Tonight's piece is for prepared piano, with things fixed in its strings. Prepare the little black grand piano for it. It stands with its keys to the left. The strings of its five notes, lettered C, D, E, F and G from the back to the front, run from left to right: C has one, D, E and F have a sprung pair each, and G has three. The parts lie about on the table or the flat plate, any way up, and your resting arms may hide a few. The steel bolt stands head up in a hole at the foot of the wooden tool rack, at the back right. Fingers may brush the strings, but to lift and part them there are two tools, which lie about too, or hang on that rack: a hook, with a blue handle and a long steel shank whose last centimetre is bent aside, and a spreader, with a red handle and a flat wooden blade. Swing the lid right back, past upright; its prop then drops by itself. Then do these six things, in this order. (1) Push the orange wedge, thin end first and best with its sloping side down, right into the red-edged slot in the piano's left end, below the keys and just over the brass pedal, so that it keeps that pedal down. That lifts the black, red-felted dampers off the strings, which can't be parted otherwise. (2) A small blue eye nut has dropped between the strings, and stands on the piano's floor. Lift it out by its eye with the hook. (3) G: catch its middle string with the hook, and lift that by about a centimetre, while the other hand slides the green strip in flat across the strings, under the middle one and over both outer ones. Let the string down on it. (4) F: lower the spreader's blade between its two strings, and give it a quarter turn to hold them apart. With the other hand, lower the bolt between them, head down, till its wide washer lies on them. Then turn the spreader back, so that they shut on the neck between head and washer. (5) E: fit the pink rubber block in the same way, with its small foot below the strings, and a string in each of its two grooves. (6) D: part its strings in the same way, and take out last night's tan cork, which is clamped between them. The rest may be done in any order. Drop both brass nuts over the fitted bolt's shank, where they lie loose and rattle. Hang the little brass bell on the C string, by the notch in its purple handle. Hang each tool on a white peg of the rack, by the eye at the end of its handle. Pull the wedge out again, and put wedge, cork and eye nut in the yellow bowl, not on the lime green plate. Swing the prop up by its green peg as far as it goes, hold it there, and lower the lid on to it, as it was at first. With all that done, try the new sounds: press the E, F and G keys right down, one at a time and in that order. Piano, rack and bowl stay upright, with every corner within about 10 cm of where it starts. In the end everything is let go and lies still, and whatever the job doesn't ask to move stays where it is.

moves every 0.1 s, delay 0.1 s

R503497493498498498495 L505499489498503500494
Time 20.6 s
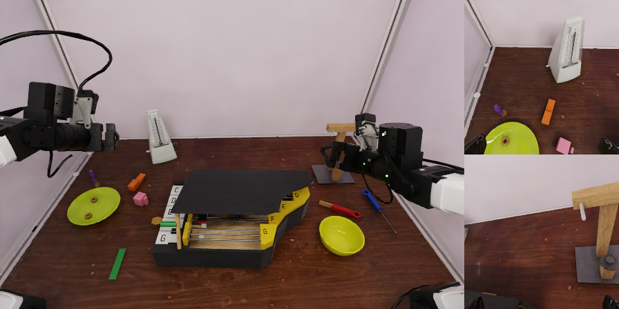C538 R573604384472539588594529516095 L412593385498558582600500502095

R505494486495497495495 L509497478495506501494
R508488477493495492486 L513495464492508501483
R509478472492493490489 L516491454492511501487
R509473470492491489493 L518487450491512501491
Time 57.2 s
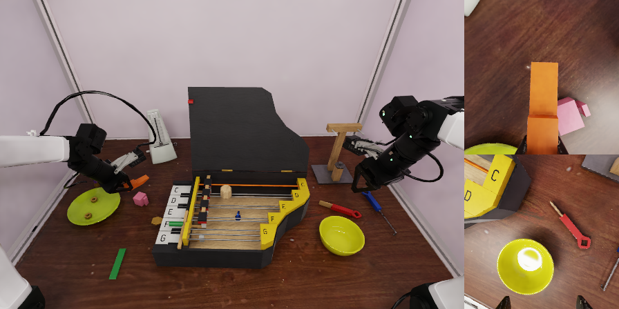C538 R585614360478596520590512543053 L419640385534588533569501428021

R541515517488511491500 L506488474500522497490
R541517520488511491500 L506490472500522497490
R541519520488511491500 L506490472500522496490
R540519519489511491500 L506491472500522496490
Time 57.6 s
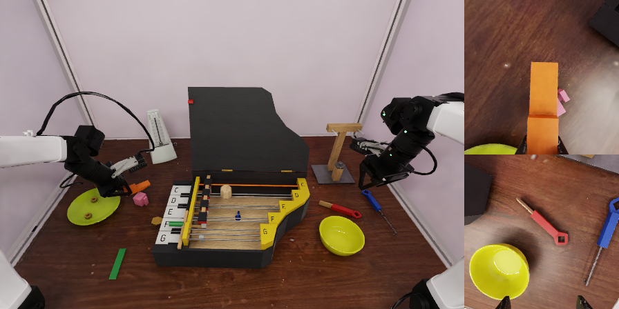C538 R595620367486598512594510532053 L420641380539588526555501416021

R539521520489511491500 L507492472500522496490
R537523521489511491500 L508493471500522496490
R536523523490511492500 L508494471499522495490
R535524524491511492500 L508494471499522495490
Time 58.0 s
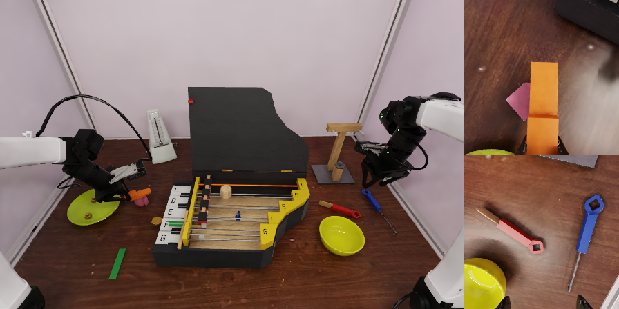C538 R604629376493600503597506522053 L422642374543588518537501407021

R534524525493511492500 L509494471499522495490
R534524527494511492500 L509496471499522495490
R527517519495509493500 L508496475498517495490
R527515517495509494500 L509498471497520495490
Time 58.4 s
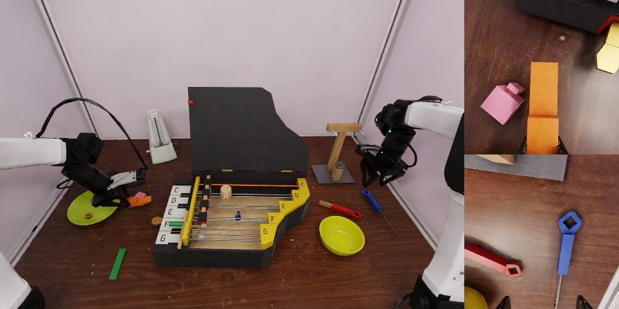C538 R609636384497600500599503514053 L423643370545588512522501403021

R526512514496508494500 L510500469497521495490
R524508512496507494500 L509500470496519495490
R518507502495505496500 L515503472496516495490
R511504494495503497500 L519503477496513494490
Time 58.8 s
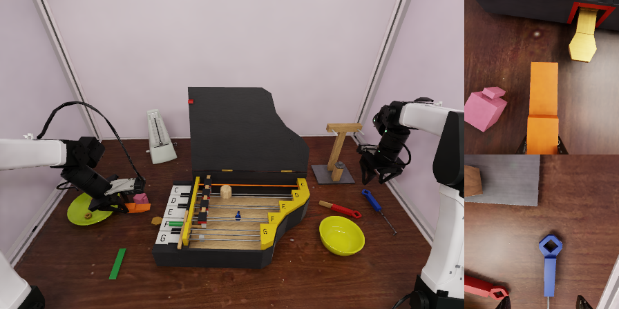C538 R613639389500600499600500510053 L423644366546589506508502400021

R507501490495501498500 L522504479496511494490
R506501489495501499500 L520502483496509494490
R505501488494500499500 L516501487497507494490
R506501488494501499500 L515500490497505494490
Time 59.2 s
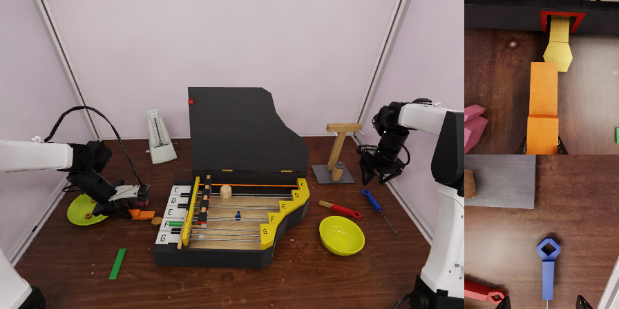C538 R613639389500600499600500510053 L428646362546589500500500400021

R506501489495501499500 L515500491497504495490
R507501489495501499500 L516500491497503495490
R506501490495501499500 L516500492497502495490
R506501489495501499500 L512500492497501495490
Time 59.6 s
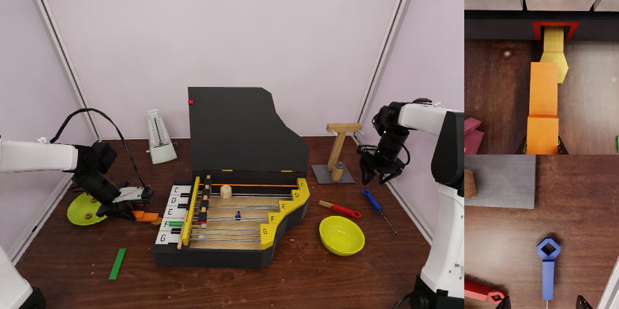C538 R613639389500600499600500510053 L431647362547588500497501400021

R506501489495501499500 L508499493496500495490
R506501489495501499500 L506498493496500495490
R506501489495501499500 L506497492496500495490
R506501489495501499500 L506497492496500495490
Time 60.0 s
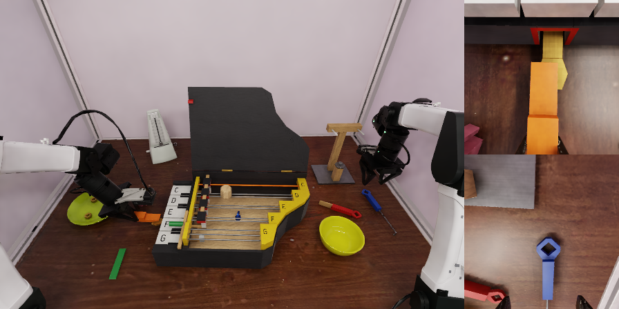C538 R613639389500600499600500510053 L431647362547588500497502400021

R506501489495501499500 L506497492496500495490
R506501488495501499500 L506497492496500495490
R506501490495500499500 L506497492496500495490
R506501491496500499500 L506497492496501495490
R506500492496500499500 L506496492496501495490
